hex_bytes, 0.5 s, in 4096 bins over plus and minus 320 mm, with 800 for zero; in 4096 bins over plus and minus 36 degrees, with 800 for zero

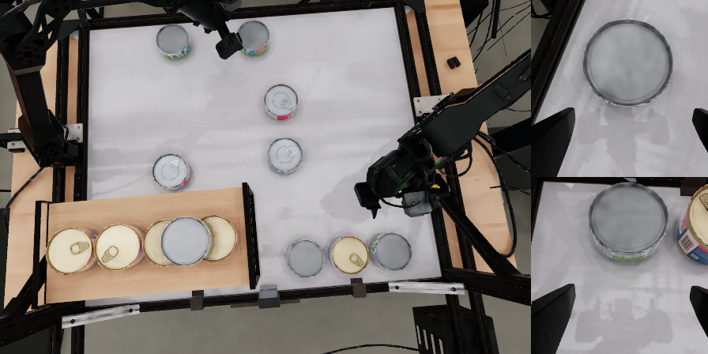R 277 707 50, 7 82 -56, -99 0 -13, 80. L -85 708 489, 42 89 19, 41 0 -91, 78. Camera 789, -1 98 18, 100 1 0

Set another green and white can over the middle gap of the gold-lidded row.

8008008008008008000007F680A86C800800800037
